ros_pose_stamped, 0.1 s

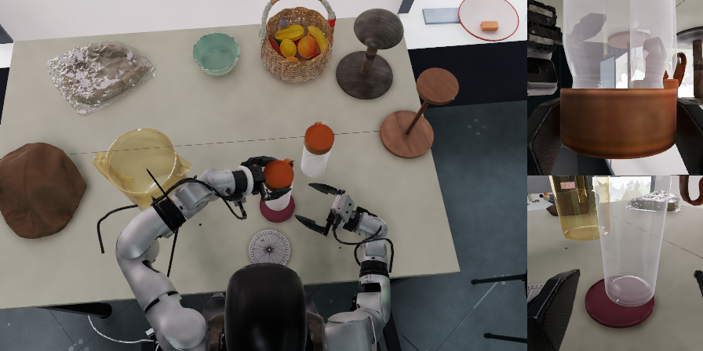R 316 -101 83, 44 90 0, 90 -44 -1, 83. L 346 -38 180, 29 -83 -48, 94 34 -1, 68. Camera -3 -5 1077, 36 1 -93, -2 -100 -1
right_pose: {position: {x: 0.3158, y: -0.1009, z: 0.0826}, orientation: {x: -0.600, y: -0.372, z: -0.599, w: 0.379}}
right_gripper: {position: 0.0828}
left_pose: {position: {x: 0.3458, y: -0.0379, z: 0.1798}, orientation: {x: 0.495, y: 0.705, z: -0.295, w: 0.413}}
left_gripper: {position: 0.0683}

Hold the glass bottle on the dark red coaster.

right_pose: {position: {x: 0.3157, y: -0.1009, z: 0.0824}, orientation: {x: -0.600, y: -0.372, z: -0.599, w: 0.379}}
left_pose: {position: {x: 0.3458, y: -0.0372, z: 0.1806}, orientation: {x: 0.495, y: 0.703, z: -0.297, w: 0.415}}
left_gripper: {position: 0.0280}
